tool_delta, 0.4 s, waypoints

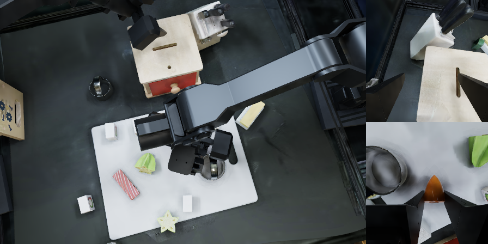R 6 665 110, -7 100 -6, -96 -5 26, 25. L -63 559 380, 57 80 17, 35 -6 -93, 86. Camera 704, 0 97 24, 100 0 0

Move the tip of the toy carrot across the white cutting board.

R505498506503501465490 L500500500
